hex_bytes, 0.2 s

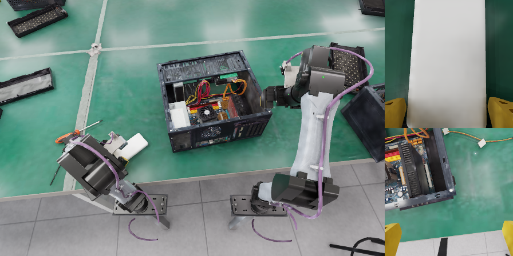R 280 574 434, 0 89 46, 100 1 0, 93. L -336 847 369, 36 83 42, 70 6 -71, 73. Camera 876, -2 86 51, 100 3 0

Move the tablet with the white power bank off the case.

8008008008008008000007D57C27E982A7FA7DCA70
